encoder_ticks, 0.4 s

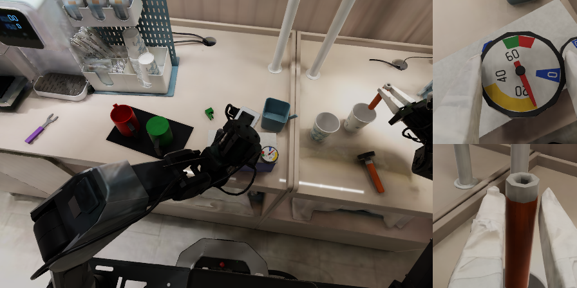R joints -21 139 -73 -70 53 0, 573 -400 197, 85 53 0, 53 -85 0, 19. L joints -50 115 -78 -1 22 -13, 376 -13 205, 73 -32 -61, -42 -91 -3, 50. Camera 69 30 762, 45 4 -89, 10 -100 0
1806,3628,1214,1256,2646,2043,19,1484,3358,1156,2038,2296,1904,50

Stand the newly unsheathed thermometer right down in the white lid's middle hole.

1806,3628,1214,1256,2646,2043,0,1489,3366,1154,2030,2290,1911,9
